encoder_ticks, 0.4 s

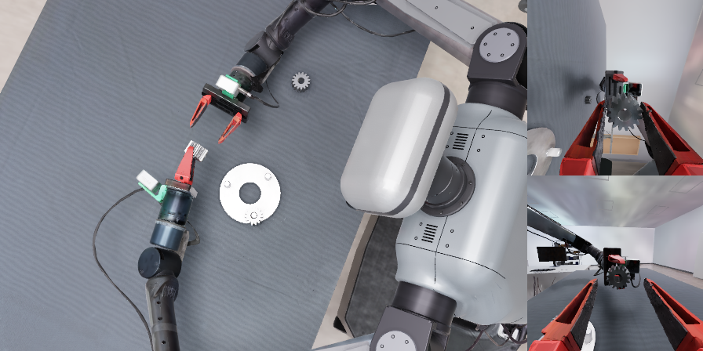R joints 5 148 -97 116 -44 -147, 454 -17 167, 14 95 26, 99 -15 -1, 59. L joints -12 144 -92 -96 33 35, 464 41 169, 11 -99 -1, 1 0 100, 42. Camera 237 226 1376, 6 -16 -98, -93 -37 0
2107,3728,947,3370,1552,371,59,1914,3683,1005,956,2421,2446,42

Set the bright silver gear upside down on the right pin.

2110,3725,954,3372,1556,368,60,1908,3686,1005,952,2425,2447,0
